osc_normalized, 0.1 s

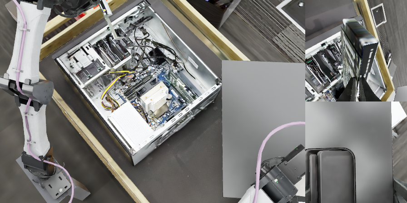R 489 -304 245, 38 -31 -87, -70 -71 -5, 75. L 427 430 364, 64 -4 -77, 69 -39 60, 3. Camera 143 -144 1202, 23 26 -94, 75 -66 0

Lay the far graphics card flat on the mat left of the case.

[0.000, 0.002, 0.000, 0.000, 0.000, 0.000, 0.21, -0.038, 0.069, 0.003, 0.081, 0.009, -0.022, 1.00]
